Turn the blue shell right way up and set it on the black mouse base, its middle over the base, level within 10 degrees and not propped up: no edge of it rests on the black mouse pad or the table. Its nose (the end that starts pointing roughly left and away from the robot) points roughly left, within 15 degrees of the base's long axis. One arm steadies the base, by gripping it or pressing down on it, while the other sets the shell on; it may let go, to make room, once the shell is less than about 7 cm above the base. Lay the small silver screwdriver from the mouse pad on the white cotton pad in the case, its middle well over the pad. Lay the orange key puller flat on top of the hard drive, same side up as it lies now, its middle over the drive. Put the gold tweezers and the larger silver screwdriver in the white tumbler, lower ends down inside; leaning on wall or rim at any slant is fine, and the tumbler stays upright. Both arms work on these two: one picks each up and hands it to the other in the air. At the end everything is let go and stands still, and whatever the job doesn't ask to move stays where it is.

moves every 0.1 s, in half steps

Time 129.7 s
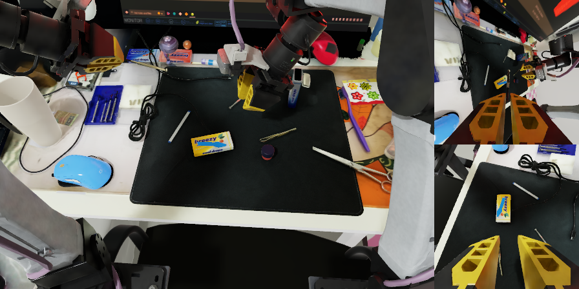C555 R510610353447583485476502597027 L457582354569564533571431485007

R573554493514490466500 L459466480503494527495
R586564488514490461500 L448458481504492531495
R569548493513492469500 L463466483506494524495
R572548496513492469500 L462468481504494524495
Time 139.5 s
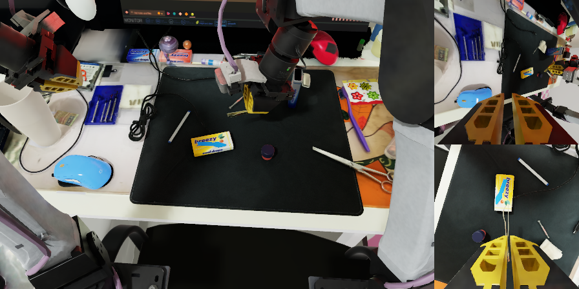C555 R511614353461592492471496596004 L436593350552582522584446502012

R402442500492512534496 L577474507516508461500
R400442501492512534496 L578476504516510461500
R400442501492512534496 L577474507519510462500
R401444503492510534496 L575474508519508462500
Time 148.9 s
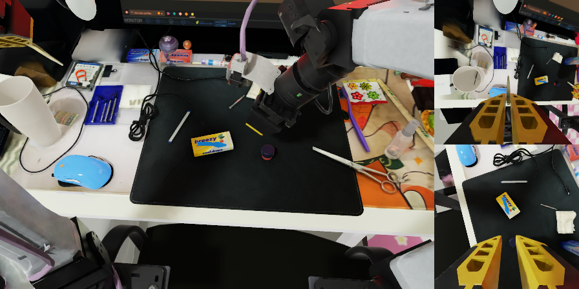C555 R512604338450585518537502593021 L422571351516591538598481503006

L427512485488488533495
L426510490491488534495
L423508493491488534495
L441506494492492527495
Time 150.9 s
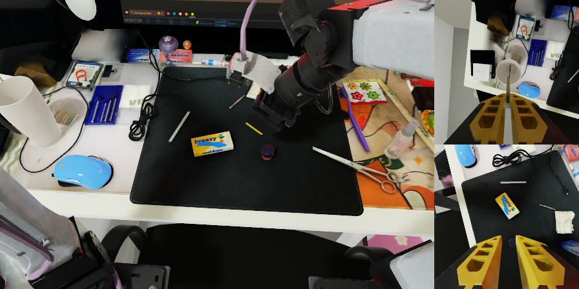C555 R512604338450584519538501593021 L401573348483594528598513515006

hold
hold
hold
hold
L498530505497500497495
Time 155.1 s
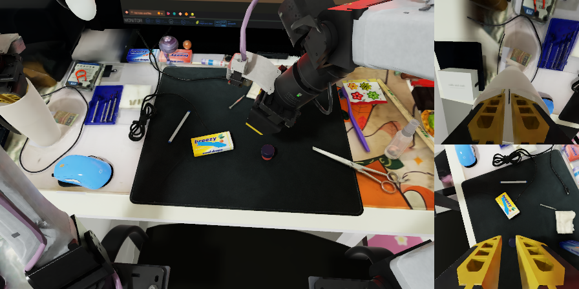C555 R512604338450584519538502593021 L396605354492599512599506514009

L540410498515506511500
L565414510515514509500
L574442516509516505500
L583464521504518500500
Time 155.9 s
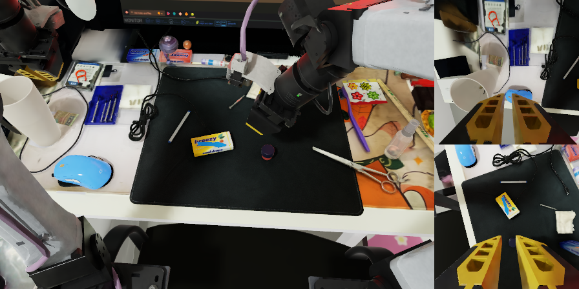C555 R512604338450584519538502593021 L419594358494598517600507495011

L582478520505514502500
L582486520504514500500
L582492520504514500500
L580498520504514500500
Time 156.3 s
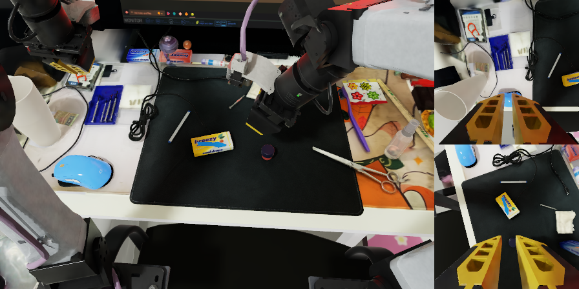C555 R512604338450584519538502593021 L433594361497598517598506484011

L580510520504514500500
L578520521504512498500
L576526526504512498500
L578530530506514498500
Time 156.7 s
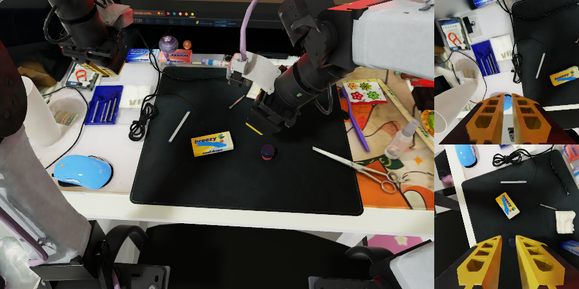C555 R512604338450584519538502593021 L446597362499599517597505474011

L579536534504514498500
L581538533504514498500
L582538535504514498500
L581538533506514498500
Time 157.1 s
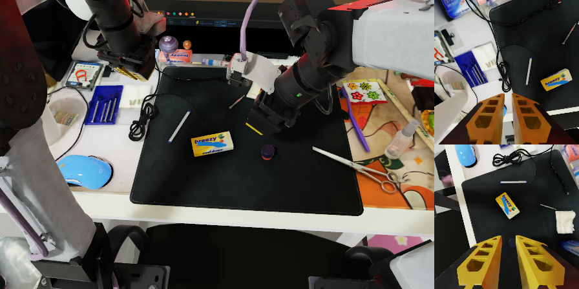C555 R512604338450584519538502593021 L459603365501599515593504465011

L581538533506514498500
L583538532506514498500
L586540533504514498500
L586536533505514496500
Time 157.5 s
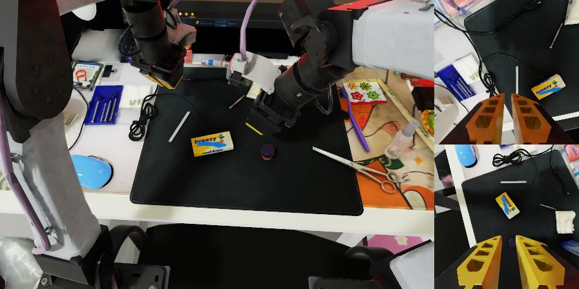C555 R512604338450584519538502593021 L471611367503599513590503456011

L588532539507516495500
L590524543508516494500
L592522544510516493500
L595524540508516492500
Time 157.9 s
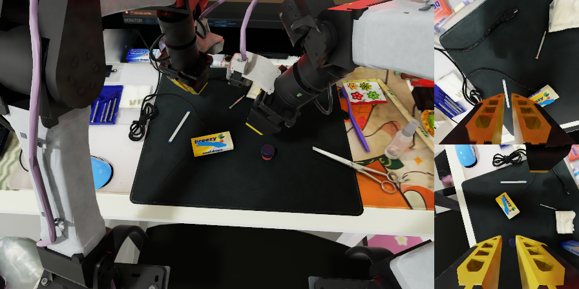C555 R512604338450584519538502593021 L483618370504599512585503447011

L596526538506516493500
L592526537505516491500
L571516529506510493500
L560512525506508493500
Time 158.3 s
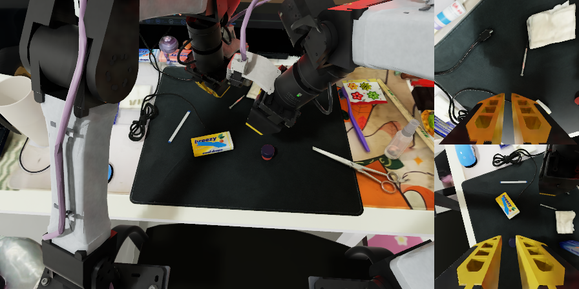C555 R512604338450584519538502593021 L494623373506599511580502440011

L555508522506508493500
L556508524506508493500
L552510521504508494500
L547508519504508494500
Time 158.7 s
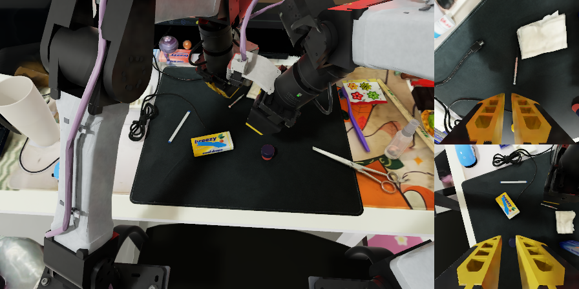C555 R512604338450584519538502593021 L499625375507599511578502438011

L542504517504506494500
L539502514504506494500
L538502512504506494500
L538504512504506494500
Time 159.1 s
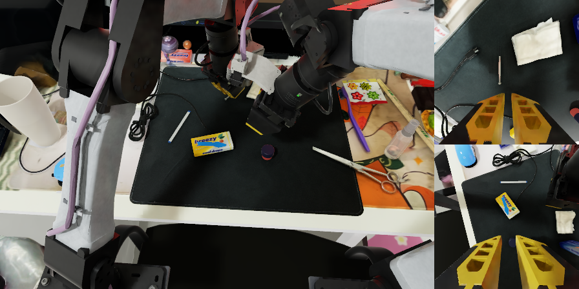C555 R512604338450584519538502593021 L502626376508599511577501436011

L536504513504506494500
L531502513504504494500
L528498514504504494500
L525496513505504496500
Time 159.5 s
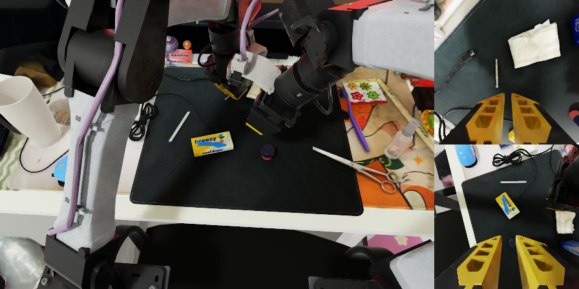C555 R512604338450584519538502593021 L504627376508599511577501436011

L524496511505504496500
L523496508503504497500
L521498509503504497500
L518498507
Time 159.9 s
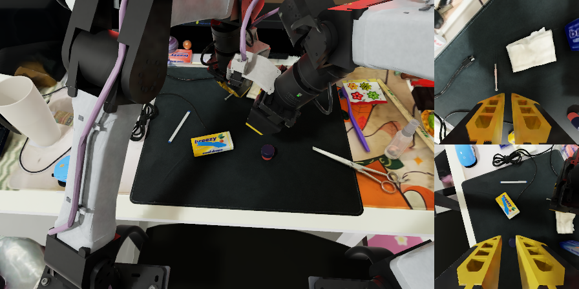C555 R512604338450584519538502593021 L506627377509599512576501435011

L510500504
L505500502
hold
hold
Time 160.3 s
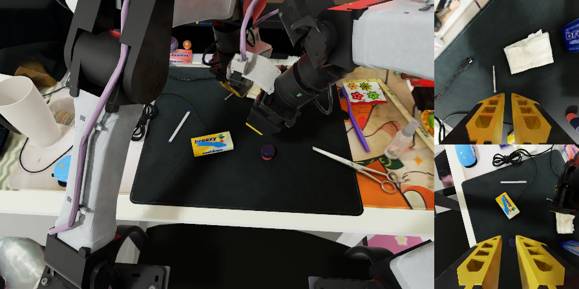C555 R512604338450584519538502593021 L506627377510599512575500434011

L496502521502500499516
L488504538502502499516
L484504544500502500508
L475506534
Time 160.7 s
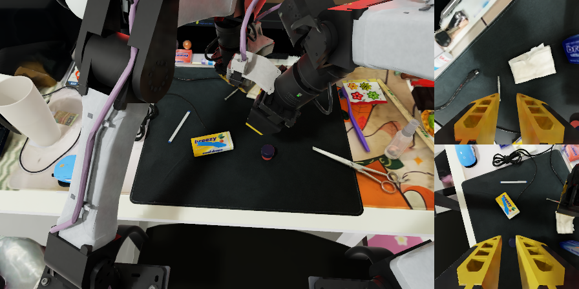C555 R512604338450584519538502593021 L508627383512598514574501433026

L474508515
L480510500494502502500
L486520493494502502500
L490528491
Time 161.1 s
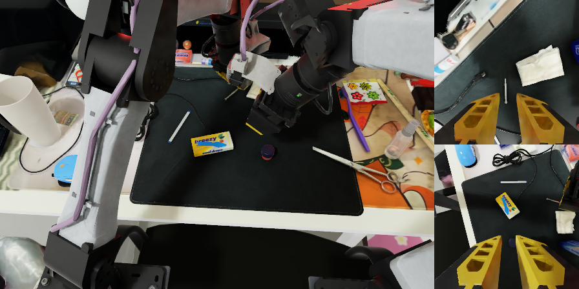C555 R512604338450584519538502593021 L506628385512598514574501432026

L488536492
L488534492
L488532492
L489530494
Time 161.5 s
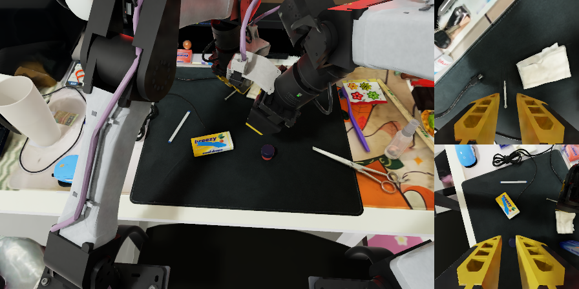C555 R512604338450584519538502593021 L506631385511598514573501432026

L489530494
L488532492
L488534492
L488528492
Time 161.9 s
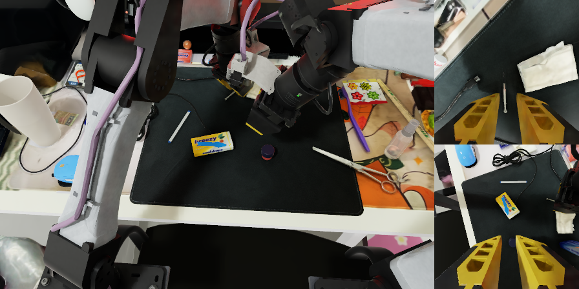C555 R512604338450584519538502593021 L506633385511598514573501432026

L489522494
L488516492
L488514492
L487514490
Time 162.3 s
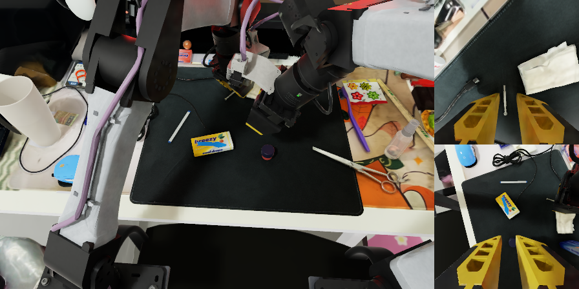C555 R512604338450584519538502593021 L506634385512598514573501432026

L487514490
L488512492
L490508496
L491508495
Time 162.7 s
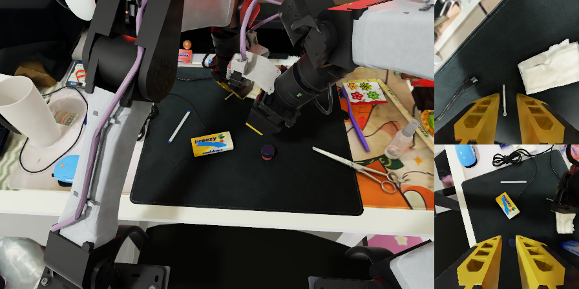C555 R512604338450584519538502593021 L506635385512598513573500432026

L490508496
L490508496
L490508496
L491508495
L491508495
L490508496
L490508496
L491508495
L491508495497498503474
L491508495497498503474
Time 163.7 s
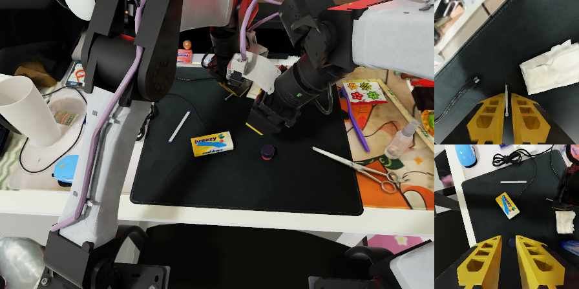C555 R512604338450584519538502593021 L506635385512598513574500432006

L494508492496498502491
L494506492
L494508492
L494508492
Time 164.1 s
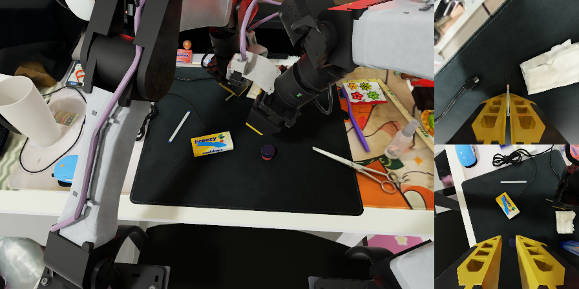C555 R512604338450584519538502593021 L506635385512598513574500432003

L494468492
L494430492
L496432495
L499436503
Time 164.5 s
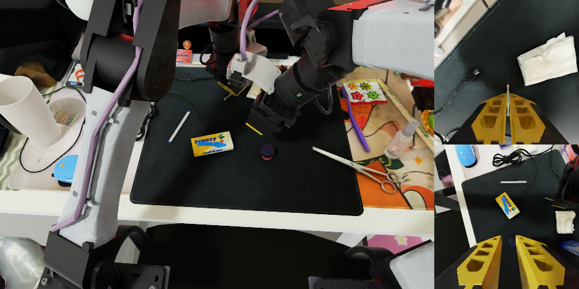C555 R512604338450584519538502593021 L504632383510599509574499432003

L501452508
L502458510506500500498
L505456513508500499498
L507456517510500498498
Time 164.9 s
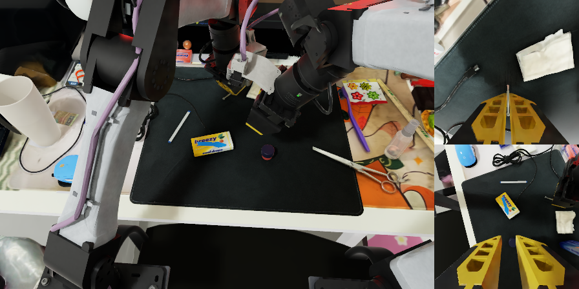C555 R512604338450584519538502593021 L504630383510599508574498432003

L507462517510500498498
L505472511507500497498
L502478506506500498498
L502480506
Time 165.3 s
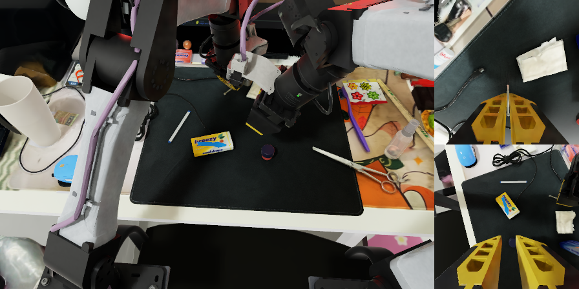C555 R512604338450584519538502593021 L505628384510599510574499432003

L502484504
L503492501
hold
hold
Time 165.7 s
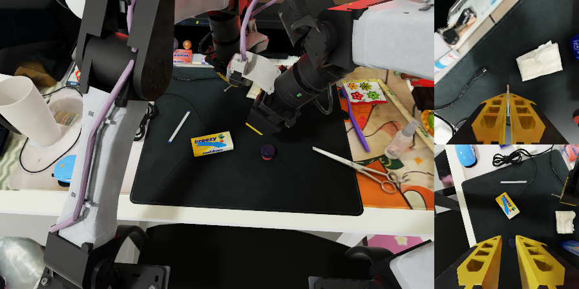C555 R512604338450584519538502593021 L505626384511599511574500432003

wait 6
L475492491500486500498
L447482481500474500498
L439478478500472500498
L428470485502464499498
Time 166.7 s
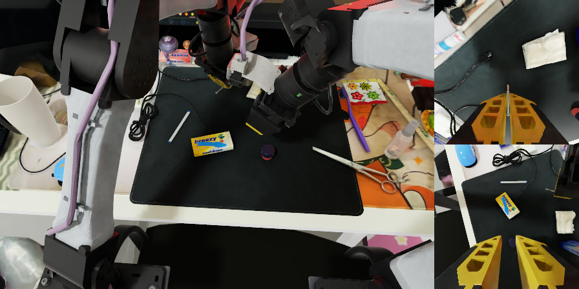C555 R512604338450584519538502593021 L499624381510599511578499438003

L427472485502462499498
L438484481500466500498
L432486479498464501498
L427488481500460500498
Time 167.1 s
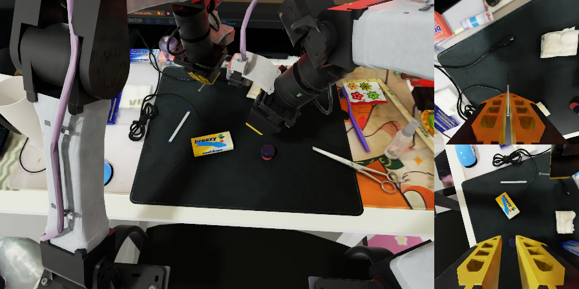C555 R512604338450584519538502593021 L488618378508599514589500454003

L437492483498466501498
L429494486498462501498
L424498489498458501498
L440504486498466501498
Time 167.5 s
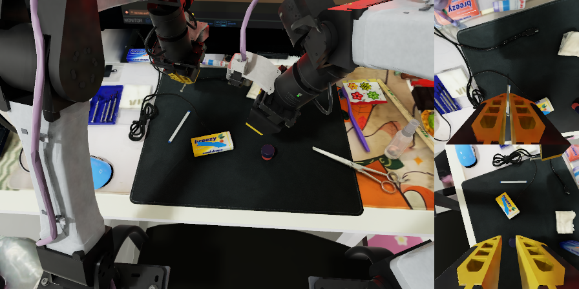C555 R512604338450584519538502593021 L477616375505599516596499472003

L433510491499462503498
L430514499499460503498
L419524504498454501498
L406530509498448501498
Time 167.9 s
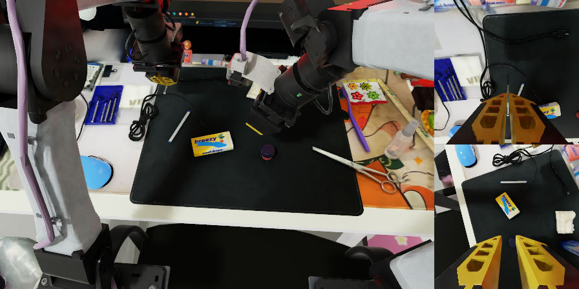C555 R512604338450584519538502593021 L465617375502599516600500492003

L409538515498448501498
L416542518499450503498
L443540513498464501498
L450550510496468502498
